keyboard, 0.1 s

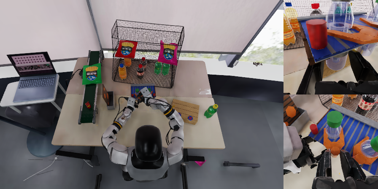R 19 965 552, -43 67 61, 81 0 58, 15. L -17 1024 590, 40 12 91, 92 0 -40, 40. Camera 1126, 2 86 51, 100 -2 0

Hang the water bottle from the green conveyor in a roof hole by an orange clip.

R> a2 w2 x15 L> x40
